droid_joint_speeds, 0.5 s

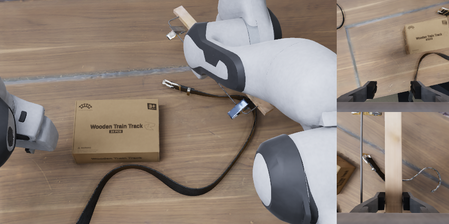R joints 2 39 3 -93 -1 132 20, 688 -197 137, 0 1 -100, 49 -87 -1, 26. L joints 11 0 -8 -139 0 139 62, 484 276 214, -1 0 -100, -23 -97 1, 58. Camera 41 2 1149, 47 -4 -88, -9 -100 0

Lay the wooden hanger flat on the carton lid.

[0.16, -0.08, 0.00, -0.13, 0.00, 0.05, 0.29, 0.84, 0.00, 0.00, 0.00, 0.00, 0.00, 0.00, 0.00, 0.23]
